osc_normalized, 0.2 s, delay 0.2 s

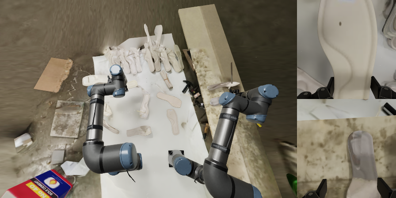R 447 -591 314, 0 -1 -100, 99 10 0, 87. L 612 191 194, -1 0 -100, 92 38 -1, 66. Camera 286 -2 1215, 21 0 -98, 0 -100 0

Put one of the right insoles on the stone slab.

[0.000, 0.000, 0.000, 0.000, 0.000, 0.000, -1.00, -0.161, 0.341, -0.026, -0.004, -0.002, 0.199, 0.40]
